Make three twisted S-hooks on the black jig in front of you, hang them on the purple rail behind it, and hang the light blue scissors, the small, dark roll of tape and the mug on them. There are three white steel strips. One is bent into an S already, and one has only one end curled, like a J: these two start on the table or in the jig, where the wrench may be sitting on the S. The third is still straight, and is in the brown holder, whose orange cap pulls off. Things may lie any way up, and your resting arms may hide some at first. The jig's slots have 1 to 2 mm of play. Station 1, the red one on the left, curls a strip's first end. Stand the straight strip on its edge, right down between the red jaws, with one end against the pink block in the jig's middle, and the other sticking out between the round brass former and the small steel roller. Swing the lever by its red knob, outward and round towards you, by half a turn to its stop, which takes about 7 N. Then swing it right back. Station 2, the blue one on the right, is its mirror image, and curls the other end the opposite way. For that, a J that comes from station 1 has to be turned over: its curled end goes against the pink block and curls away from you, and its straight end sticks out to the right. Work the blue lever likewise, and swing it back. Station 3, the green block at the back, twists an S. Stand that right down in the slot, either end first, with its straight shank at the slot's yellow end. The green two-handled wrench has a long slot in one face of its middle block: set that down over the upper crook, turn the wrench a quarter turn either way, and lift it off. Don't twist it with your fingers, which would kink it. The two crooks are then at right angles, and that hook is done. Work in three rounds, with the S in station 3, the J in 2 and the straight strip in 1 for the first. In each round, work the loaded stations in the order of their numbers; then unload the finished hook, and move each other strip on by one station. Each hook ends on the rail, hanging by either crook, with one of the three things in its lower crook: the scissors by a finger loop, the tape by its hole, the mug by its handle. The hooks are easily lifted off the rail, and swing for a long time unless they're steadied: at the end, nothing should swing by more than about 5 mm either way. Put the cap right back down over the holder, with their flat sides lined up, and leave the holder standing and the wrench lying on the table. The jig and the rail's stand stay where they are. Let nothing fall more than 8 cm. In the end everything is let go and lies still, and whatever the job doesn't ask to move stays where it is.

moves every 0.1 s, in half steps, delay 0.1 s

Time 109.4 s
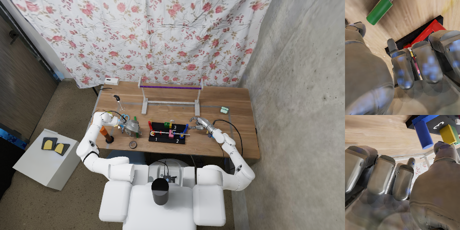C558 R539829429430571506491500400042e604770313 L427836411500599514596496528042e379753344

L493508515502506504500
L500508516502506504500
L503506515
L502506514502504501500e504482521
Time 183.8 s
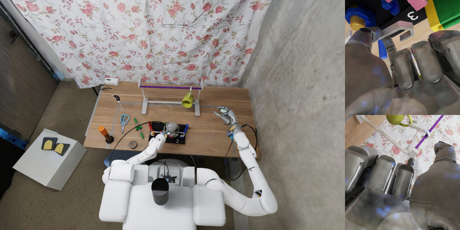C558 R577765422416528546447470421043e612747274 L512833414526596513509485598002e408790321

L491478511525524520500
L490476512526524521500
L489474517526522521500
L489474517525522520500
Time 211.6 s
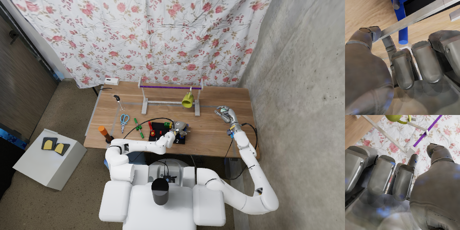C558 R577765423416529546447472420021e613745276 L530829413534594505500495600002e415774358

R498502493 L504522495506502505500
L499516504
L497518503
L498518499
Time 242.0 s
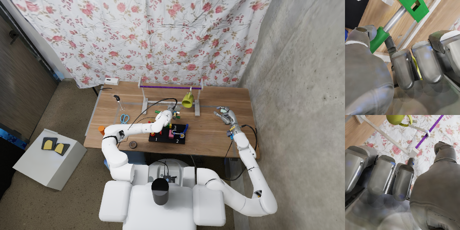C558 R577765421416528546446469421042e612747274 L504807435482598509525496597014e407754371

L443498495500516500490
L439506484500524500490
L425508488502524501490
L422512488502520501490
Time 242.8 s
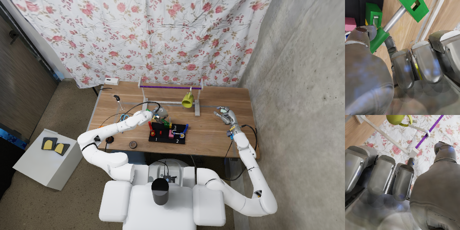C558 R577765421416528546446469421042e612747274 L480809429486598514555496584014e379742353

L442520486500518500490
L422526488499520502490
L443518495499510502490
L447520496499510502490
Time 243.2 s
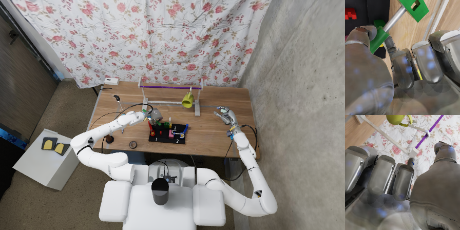C558 R577765421416528546446469421042e612747274 L469813426488598515565496576014e374738346

L444522490500518500490
L424532490500520503490
L447520496500510503490
L451522494499510502490
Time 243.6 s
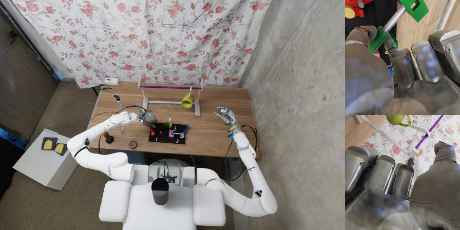C558 R577765421416528546446469421042e612747274 L459817423490598517573496568014e372736343

L448526489498520499490e499508494
L426536489499522502490e501512496
L451524497499510502490
L459528493497512500490
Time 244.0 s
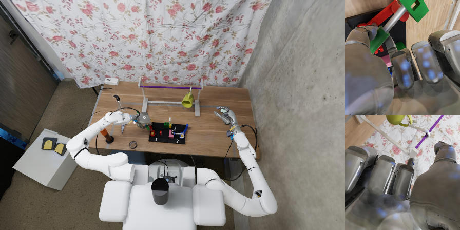C558 R577765421416528546446469421042e612747274 L448822421491598518582497558014e372736342

L455536489498522499490
L444542490500522500490
L449544493498526499490
L457548493498530499490
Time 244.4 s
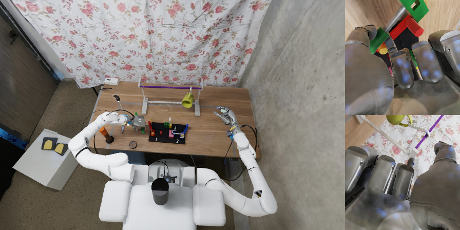C558 R577765421416528546446469421042e612747274 L438830418494598519590497543014e373738344

L473534499498520499490
L487532503498512499490
L495536503500512500490
L497534500500510500490
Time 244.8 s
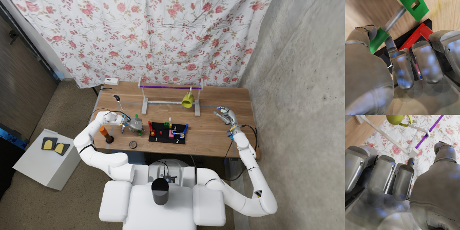C558 R577765421416528546446469421042e612747274 L432838417497598519596497529014e377742350

L503526503
L502522504
L502522501
L501522498
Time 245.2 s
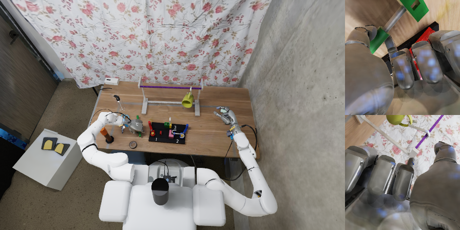C558 R577765421416528546446469421042e612747274 L432844418498598520596497526014e380745352

L501518498
L501516498
L501516498
L501516498
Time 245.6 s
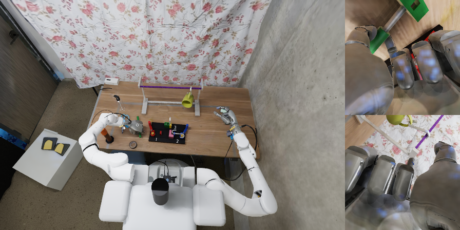C558 R577765421416528546446469421042e612747274 L432847418498598520596497526014e381746353

L501512498
L503506500
L500504500
hold
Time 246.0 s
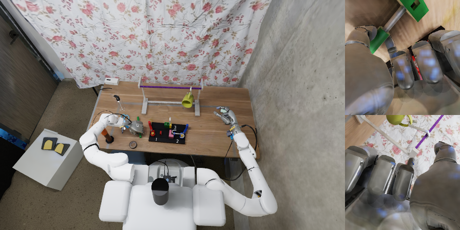C558 R577765421416528546446469421042e612747274 L432848418498598520596496526014e382747353

hold
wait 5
L500500500500500500514
hold
L500500500500500500511
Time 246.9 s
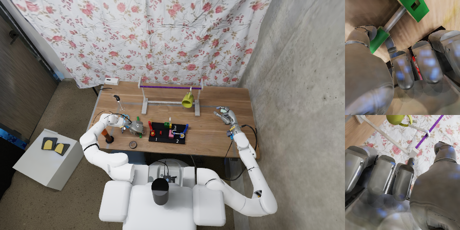C558 R577765421416528546446469421042e612747274 L432849418498598520596496526018e382747353

L500498500500500500505
L500496500500500500516
L502496501500500500515
L503476497500500500507
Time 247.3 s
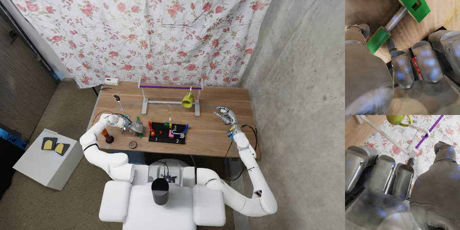C558 R577765421416528546446469421042e612747274 L432849417498598519596497526035e381747353

L502458494
L501448496
L501448496
L517452498507506501500
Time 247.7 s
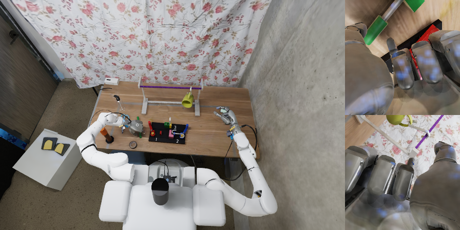C558 R577765421416528546446469421042e612747274 L433842415498598519596497527038e379744351

L533454504516510503500
L553456507516512503496
L563458507514512501500
L569460510514510501500
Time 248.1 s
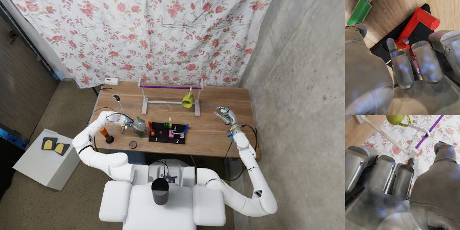C558 R577765421416528546446469421042e612747274 L440834416497596527598497521038e376740349

L548472508510508500500
L548474508507508501500
L558472511509506502500
L575464512512508502500
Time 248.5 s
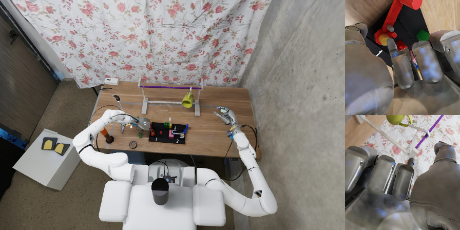C558 R577765421416528546446469421042e612747274 L450829417497594533599498516037e377740350

L552474509508506499500
L552476509508508499500
L560476512509508502500
L577470513510508500500e526518526
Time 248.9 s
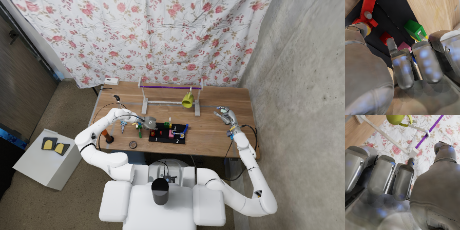C558 R577765421416528546446469421042e612747274 L461825419497592539599498511037e379741353

L554476510507506501500e517516517
L553482507507506501494
L562484509509508502494
L578476512510510500500
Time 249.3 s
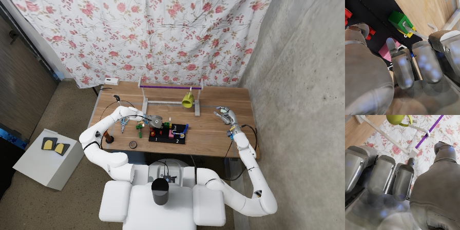C558 R577765421416528546446469421042e612747274 L472821422498590544600499507032e383743357

L555480508508506499500
L551484510508506499500
L548490513509508502500
L552488511509508502500
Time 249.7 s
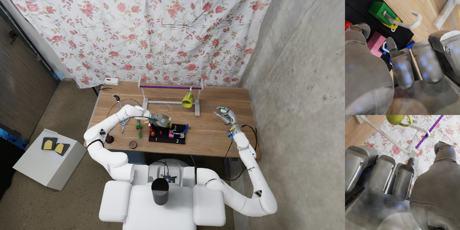C558 R577765421416528546446469421042e612747274 L483818424499587550600499502031e388745362

L542490511507506501500
L534492509507504501500
L522494508
L518496507504504501500
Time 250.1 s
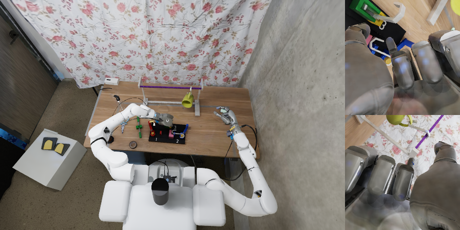C558 R577765421416528546446469421042e612747274 L490816426500584554600500499031e392746366

L515500507504506501500
L516500505504506501500
L515502504504504501500
L516500505506504502500
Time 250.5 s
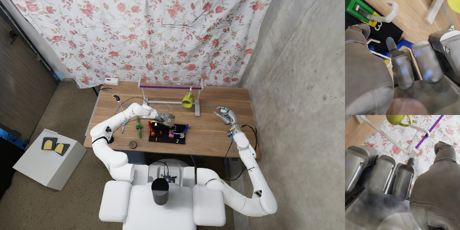C558 R577765421416528546446469421042e612747274 L493816427501582557600501496031e395746367

L515500507507504501500
L512500504
L506500499
L503500497
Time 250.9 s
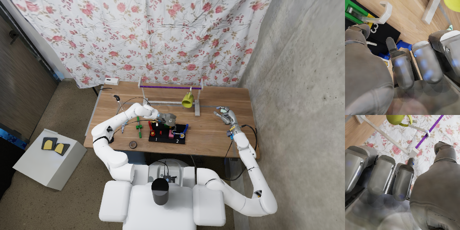C558 R577765421416528546446469421042e612747274 L495817429502580560600502494031e396747368

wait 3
L502510507
L502522514
L501518511
L501516508
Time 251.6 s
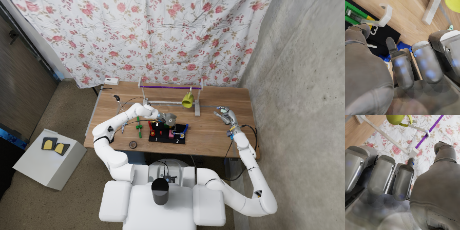C558 R577765421416528546446469421042e612747274 L495819430502580560600502494031e397747369

L502516510
L501518511
L501512506
L501510506
